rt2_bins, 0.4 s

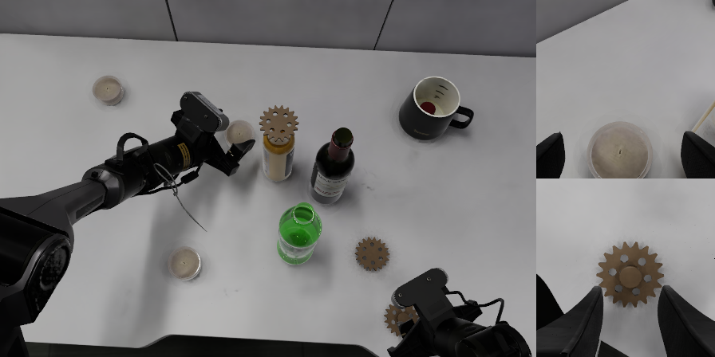R 167 -225 60, 22 14 -96, 53 -85 0, 36. L 470 91 71, 61 -54 -57, -66 -75 0, 77. Camera 96 -1 865, 34 2 -94, 7 -100 0

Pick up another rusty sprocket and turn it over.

0 132 131 117 127 127 129 147 134 124 117 128 128 128 55
